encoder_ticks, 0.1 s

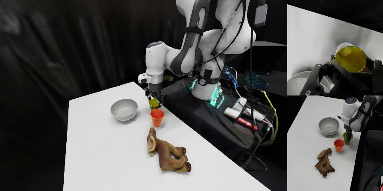R joints -6 9 -6 -157 2 166 -29, 373 -83 69, -1 0 -100, -26 97 0, 77. Camera 658 283 456, -41 -72 -57, -85 52 -5
1975,2148,1981,256,2066,3934,1718,77

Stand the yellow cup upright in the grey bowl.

1978,2064,1966,262,2038,3846,1734,38
